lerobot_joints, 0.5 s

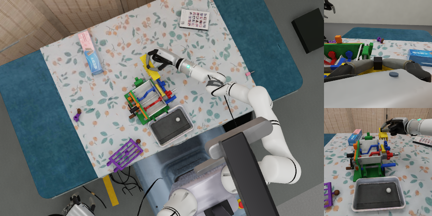R joints 60 -101 32 -44 -97 23 72, 564 -11 168, -11 97 -20, 99 11 0, 13, tips -11 78 128, -9 116 134, -17 87 81, -34 86 77, -53 91 74. L joints 9 -78 17 -90 73 114 0, 179 479 152, 58 -18 -79, 74 52 43, 49, tips -5 60 135, -4 130 143, 7 85 85, 25 87 81, 44 93 78. Camera 255 77 1385, 10 -5 -99, -44 -90 0
{"right_j1.pos": 59.8, "right_j2.pos": -101.1, "right_j3.pos": 32.3, "right_j4.pos": -43.8, "right_j5.pos": -96.8, "right_j6.pos": 23.1, "right_j7.pos": 72.5, "right_grip.pos": 13, "right_thumb_x.pos": -10.9, "right_thumb_y.pos": 78.0, "right_thumb_z.pos": 127.9, "right_index_x.pos": -9.2, "right_index_y.pos": 116.2, "right_index_z.pos": 134.1, "right_middle_x.pos": -16.5, "right_middle_y.pos": 86.5, "right_middle_z.pos": 81.5, "right_ring_x.pos": -34.4, "right_ring_y.pos": 86.2, "right_ring_z.pos": 76.8, "right_little_x.pos": -53.4, "right_little_y.pos": 91.1, "right_little_z.pos": 73.5, "left_j1.pos": 8.6, "left_j2.pos": -78.3, "left_j3.pos": 16.9, "left_j4.pos": -89.8, "left_j5.pos": 72.9, "left_j6.pos": 113.8, "left_j7.pos": 0.4, "left_grip.pos": 49, "left_thumb_x.pos": -5.4, "left_thumb_y.pos": 60.2, "left_thumb_z.pos": 135.4, "left_index_x.pos": -4.2, "left_index_y.pos": 130.3, "left_index_z.pos": 143.3, "left_middle_x.pos": 7.2, "left_middle_y.pos": 85.4, "left_middle_z.pos": 85.1, "left_ring_x.pos": 25.1, "left_ring_y.pos": 86.7, "left_ring_z.pos": 80.7, "left_little_x.pos": 43.6, "left_little_y.pos": 92.7, "left_little_z.pos": 78.2}

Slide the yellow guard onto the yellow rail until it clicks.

{"right_j1.pos": 60.6, "right_j2.pos": -102.5, "right_j3.pos": 30.3, "right_j4.pos": -41.3, "right_j5.pos": -98.6, "right_j6.pos": 24.9, "right_j7.pos": 74.8, "right_grip.pos": 0, "right_thumb_x.pos": -10.9, "right_thumb_y.pos": 78.0, "right_thumb_z.pos": 127.9, "right_index_x.pos": -9.2, "right_index_y.pos": 116.2, "right_index_z.pos": 134.1, "right_middle_x.pos": -16.6, "right_middle_y.pos": 86.5, "right_middle_z.pos": 81.6, "right_ring_x.pos": -34.4, "right_ring_y.pos": 86.2, "right_ring_z.pos": 76.8, "right_little_x.pos": -53.4, "right_little_y.pos": 91.1, "right_little_z.pos": 73.5, "left_j1.pos": 8.6, "left_j2.pos": -78.3, "left_j3.pos": 16.9, "left_j4.pos": -89.8, "left_j5.pos": 72.9, "left_j6.pos": 113.8, "left_j7.pos": 0.4, "left_grip.pos": 53, "left_thumb_x.pos": -5.4, "left_thumb_y.pos": 60.5, "left_thumb_z.pos": 135.4, "left_index_x.pos": -4.2, "left_index_y.pos": 129.9, "left_index_z.pos": 143.2, "left_middle_x.pos": 7.2, "left_middle_y.pos": 85.4, "left_middle_z.pos": 85.2, "left_ring_x.pos": 25.1, "left_ring_y.pos": 86.7, "left_ring_z.pos": 80.7, "left_little_x.pos": 43.6, "left_little_y.pos": 92.7, "left_little_z.pos": 78.1}
